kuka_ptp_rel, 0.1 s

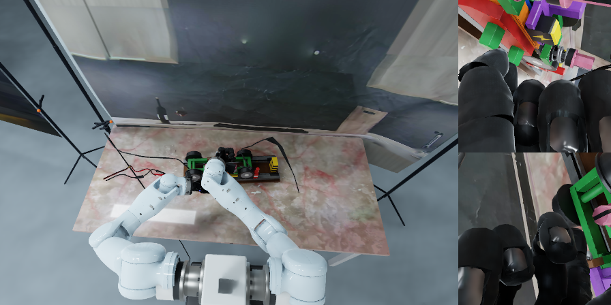R joints -53 -99 43 -80 -126 -24 72, 528 -11 218, 9 -59 -80, -99 -13 -2, 28, tips -31 -122 202, -7 -160 190, -6 -127 125, 12 -123 117, 18 -112 91. L joints 61 -43 -40 -89 128 -14 44, 460 85 128, 46 -25 -85, 0 -96 28, 0, tips 7 140 202, 14 135 183, 4 121 123, 13 120 110, 29 119 94. Camera -91 -23 1274, 54 3 -84, 5 -100 0

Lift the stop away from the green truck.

R: PTP_REL {A1 -4.11, A2 4.30, A3 3.20, A4 -8.33, A5 3.44, A6 -0.24, A7 -2.82}
R: GRIP(31.0)
L: PTP_REL {A1 1.63, A2 -0.56, A3 -1.52, A4 -4.94, A5 -1.96, A6 -4.07, A7 -9.80}
